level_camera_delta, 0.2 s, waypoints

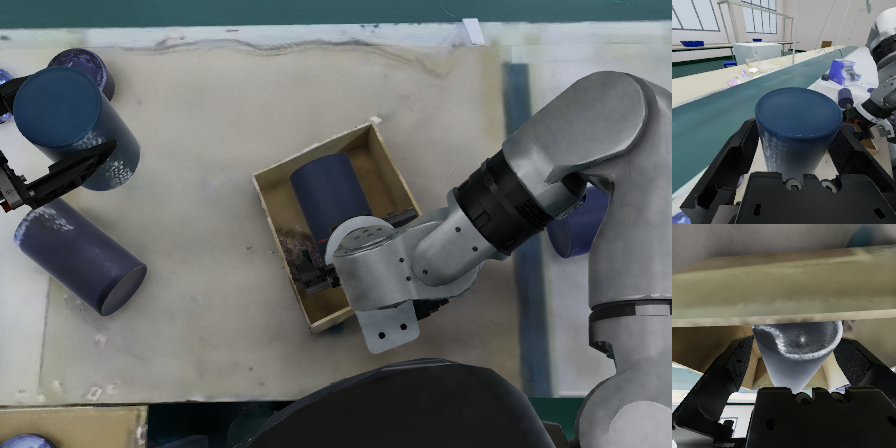R 15 684 141, -12 94 31, -93 1 -37, 82. L -194 511 204, 80 18 57, 58 -2 -81, 63. Camera 717, 0 97 23, 100 0 0

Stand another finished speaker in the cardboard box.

R500499500500500501466 L500500500500500500485
